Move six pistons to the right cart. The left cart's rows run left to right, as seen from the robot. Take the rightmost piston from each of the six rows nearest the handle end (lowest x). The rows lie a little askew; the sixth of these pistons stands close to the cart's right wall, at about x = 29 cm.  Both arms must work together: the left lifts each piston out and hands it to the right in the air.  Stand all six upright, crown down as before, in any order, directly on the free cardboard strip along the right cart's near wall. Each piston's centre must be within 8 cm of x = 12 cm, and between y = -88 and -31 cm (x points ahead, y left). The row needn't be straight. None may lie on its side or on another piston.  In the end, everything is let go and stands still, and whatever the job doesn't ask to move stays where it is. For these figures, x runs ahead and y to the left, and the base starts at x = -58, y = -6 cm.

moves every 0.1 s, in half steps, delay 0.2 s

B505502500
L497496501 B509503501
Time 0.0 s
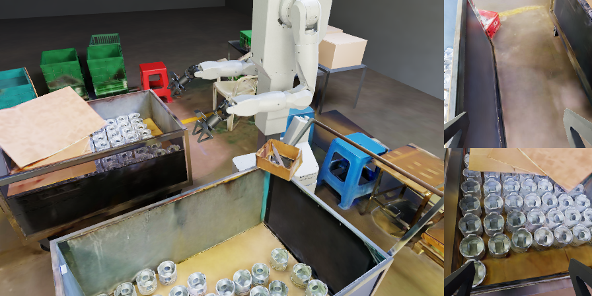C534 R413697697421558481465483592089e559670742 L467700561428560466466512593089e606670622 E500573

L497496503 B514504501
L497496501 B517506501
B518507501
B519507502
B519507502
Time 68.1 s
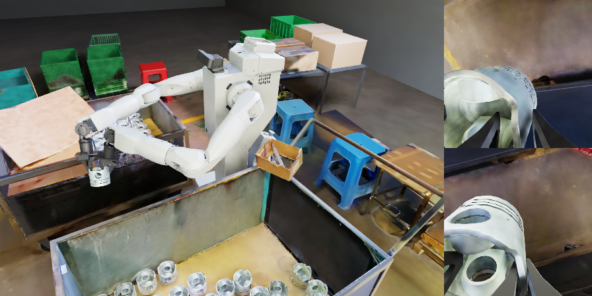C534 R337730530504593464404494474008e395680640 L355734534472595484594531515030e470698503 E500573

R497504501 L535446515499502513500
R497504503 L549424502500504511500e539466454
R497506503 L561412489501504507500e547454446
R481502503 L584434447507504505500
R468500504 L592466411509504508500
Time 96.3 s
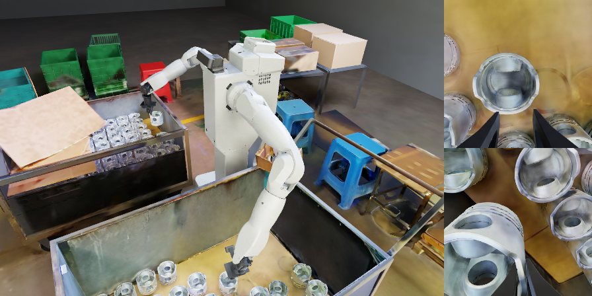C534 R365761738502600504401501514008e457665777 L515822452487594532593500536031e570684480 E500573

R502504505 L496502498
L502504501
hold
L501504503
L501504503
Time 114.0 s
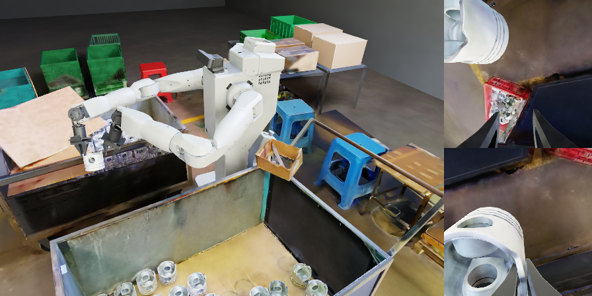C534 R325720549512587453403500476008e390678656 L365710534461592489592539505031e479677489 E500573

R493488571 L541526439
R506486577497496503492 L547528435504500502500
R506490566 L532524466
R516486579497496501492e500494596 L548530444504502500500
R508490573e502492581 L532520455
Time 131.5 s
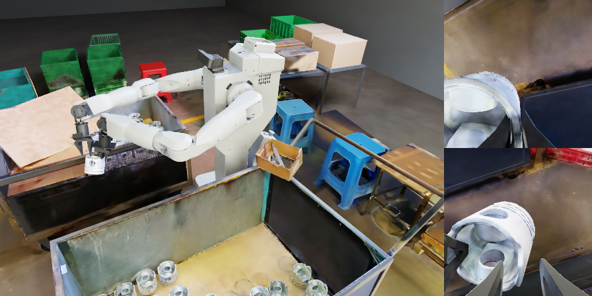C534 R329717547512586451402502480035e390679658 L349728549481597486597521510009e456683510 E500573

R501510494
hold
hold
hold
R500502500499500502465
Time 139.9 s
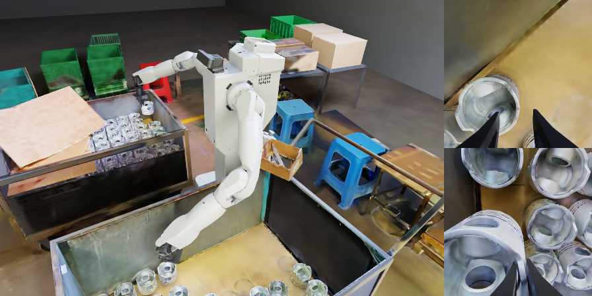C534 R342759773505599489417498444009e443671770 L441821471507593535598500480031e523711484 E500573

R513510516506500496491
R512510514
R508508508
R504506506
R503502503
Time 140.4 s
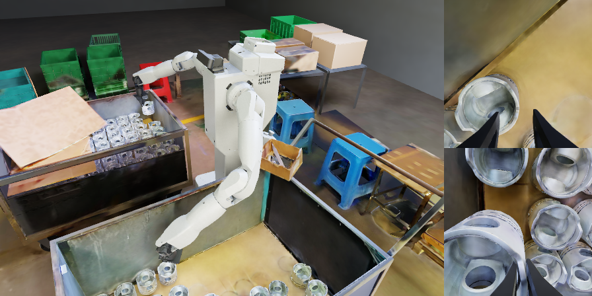C534 R343760774506599491417500444009e442671770 L441821471507593535598501480031e523711484 E500573

hold
hold
hold
hold
hold
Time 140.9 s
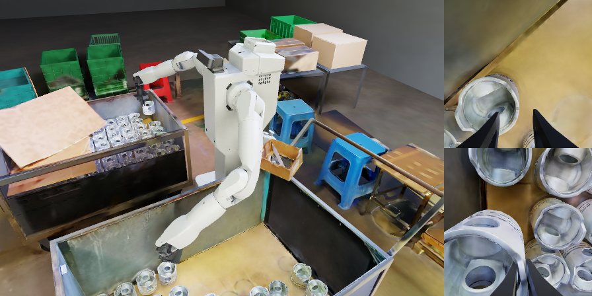C534 R344760774507599492417501444009e443671770 L441821471507593535598501480031e522711484 E500573

R499514497497500497491 L500508500
R500526496496502494491 L501514498499502502500
R500540496498502495491 L499530497497502501500
R499548491498500495491 L498540499497502501500
R496554490 L501556503498504499500
R497558492 L502562505
R500576489 L500558504498502499500
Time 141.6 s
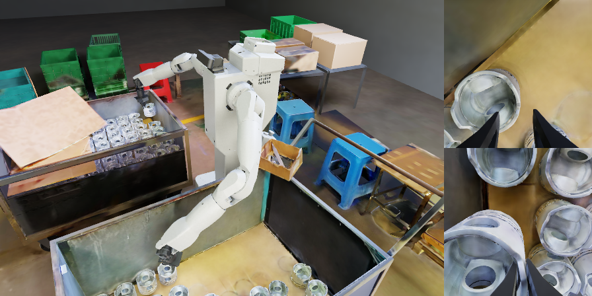C534 R344767775510599490416503446009e440673768 L441826468505594533598502479031e520713486 E500573

R503590488 L499548508
R508588486e484544482 L499540506
R509576478e489542485 L500538504
R506562481e494538489 L500538504
R512566492e494534489 L501538507
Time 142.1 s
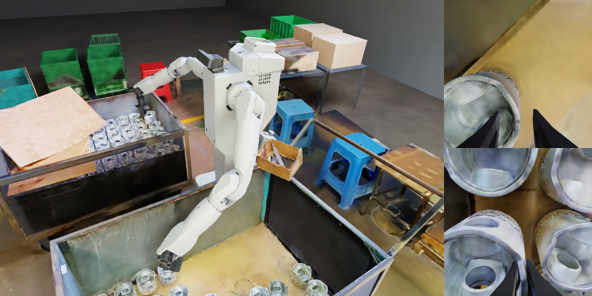C534 R344782772510599490416503445009e434679764 L441837468506594532598502478031e514719491 E500573

R519562502 L501532507
R514546502 L499526506
R500518500 L501516503
R497506501 L501508503
R498506499 L501504503
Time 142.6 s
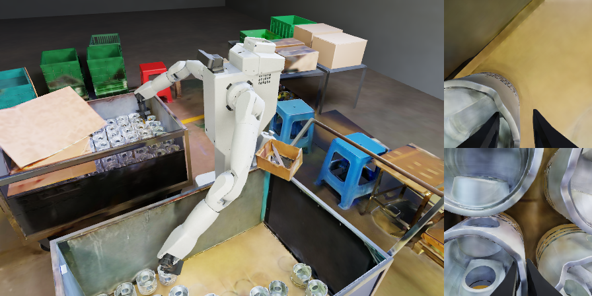C534 R345792771511599490417504445009e433684761 L441843469506594532598502478031e510723495 E500573

R500506500 L501504503
R501506498 L502504501
R499506497
R498506499 L502504501
R500506500 L499504502
R500506500
R501506498
R501504498
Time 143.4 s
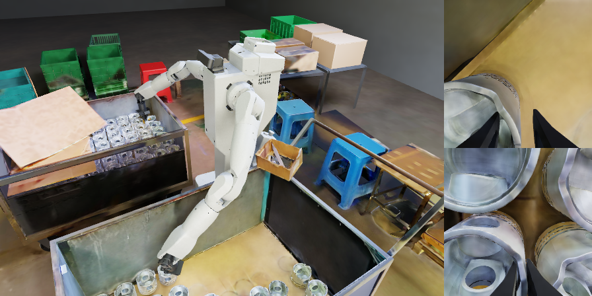C534 R345792771511599489417503445009e432685761 L441844469506594532598501478031e510724495 E500573

R502504501
R500504500
R501504498500500500514 L500502500500500500469
R500504500500500500507 L500502500500500500469
R500504500499500502506 L500502500500500500482
R502504496 L500502500500500500489
L501504498500500500489
L500504500500500500489
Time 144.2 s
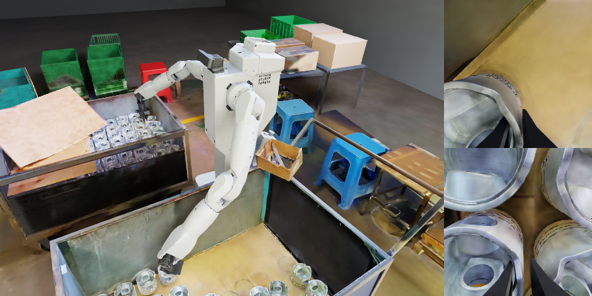C534 R344792771510599489416502445017e433684761 L441844469506594533598502478012e510724495 E500573

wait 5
R500490500 L503490499
R502476501 L505478498
R499452502 L513460490
R494432499 L519446482
R487408484 L513410471
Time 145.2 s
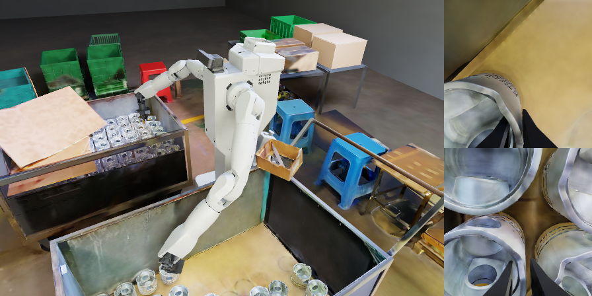C534 R345790770511599489417503444017e434683762 L444843470509594532597499476012e513722493 E500573

R484394467497502501500 L510386467499496506490
R472400429494504499500 L497358462499494508490
R462416401492506499500 L486342457498492510490
R458444373490504498500 L468334454497488512490
R454464352488502497500 L455334453496486514490
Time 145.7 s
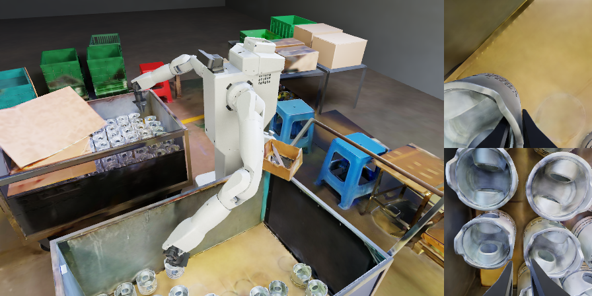C534 R342767764511599488415503447017e437676766 L451823467511594532597497477012e527709483 E500573

R456478349489502495500 L446340453496486515490
R456484349489502495500 L445342457496486515490
R459484352490502498500 L442344458496484515490
R461484351491502496500 L440342457496484515490e518464488
R466482351491502496500 L436340457496482515490e510470491
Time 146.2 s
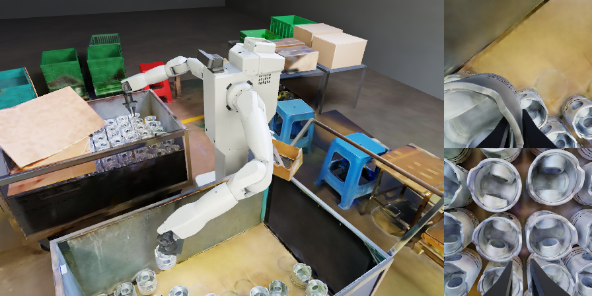C534 R333759731514597480413502451017e429678760 L445789458502596529599502487012e537694476 E500573

R467480349491502496500 L437346464497482516490
R472476351491504496500 L440354472496484514490
R475474350491504496500 L436348473496484515490
R479468350491502496500 L423338478496482520490
R483464351493500497500 L417332486496484520490
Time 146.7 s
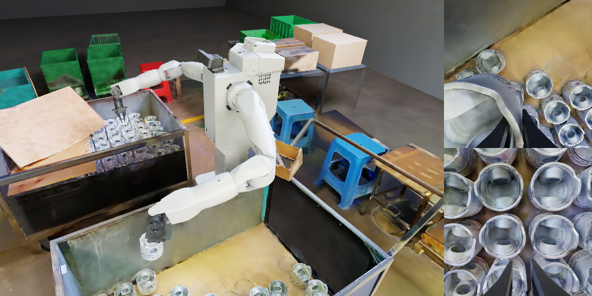C534 R325755698516595473411502455017e417682748 L434758450493597524600507501012e538686474 E500573

R487458351493502497500 L413342506496484515490
R489454352494502498500 L407350525496486515490
R493450353494502498500 L397378567496490514490
R493448353 L396398597497494512490
R495444354496502498500 L401434621496498509490
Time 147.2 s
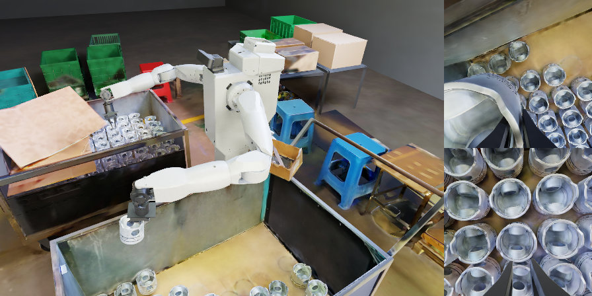C534 R321746664517593467409502458017e406683734 L418727450483597518598514515012e530681473 E500573

R497444355498504499500 L407458630494500508490
R496442357498504499500e458476421 L418480635492500508490
R497440360500504500500e458470415 L425490635491500505490
R493432358501506503500 L425496633491502507490
R494432356500506504500 L425496633488504508490
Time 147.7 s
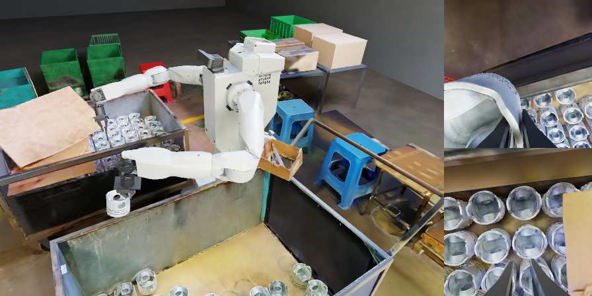C534 R321734631518592466408503462017e397681717 L400721478482598513597515518012e516682475 E500573

R496436357501506503500 L425498635486504507490
R498440358503506503500 L427500636484502506490
R500440357506506502500e476456383 L422498636483502508490
R504438354506506502500e481448377 L419498637483504508490
R505436352505508504500 L413494632483504508490
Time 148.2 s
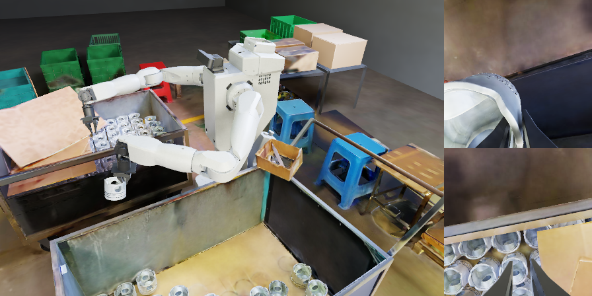C534 R318719600513593467405502469017e389674694 L386728509484599502597515516012e498686482 E500573

R508436349505508504500 L407492630483504508490
R519450349507508505500 L395484623483502508490e375470575
R529462347508508506500e516464357 L384478618483502508490e369460588
R546488367507506503500e517478390 L377460593485502509490e380456588
R558504385506504502500e515490419 L371446573486502512490e390456590
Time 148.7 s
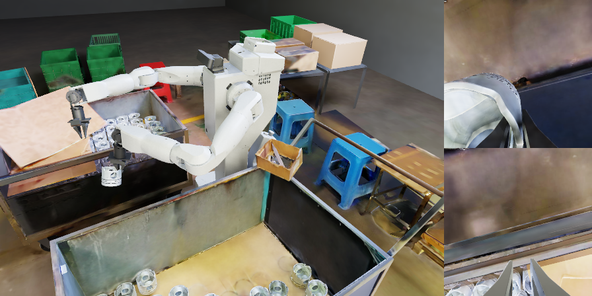C534 R319707570508595470403501476017e387665667 L370735538486598490598515512012e475687495 E500573

R551514431 L389444546490500513490e417458571
R539522471 L413446526493500510490e440462553
R509518504 L449454508498502510490
R495512511 L476466494499500508490
R493504506 L487474490499498506490
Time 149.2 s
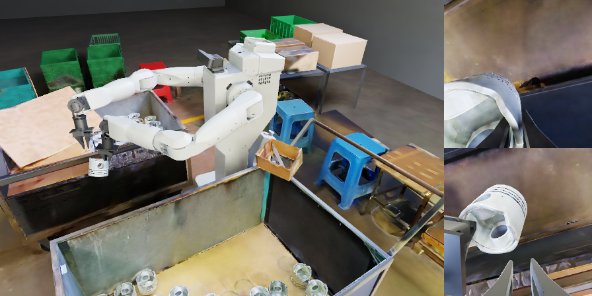C534 R331709550507596473403500477017e390663653 L351732550484597484598518510012e457681509 E500573

L488476493499498506490
L486476496499500506490
L484474497499500508490
L486478498499500506490
L490482498
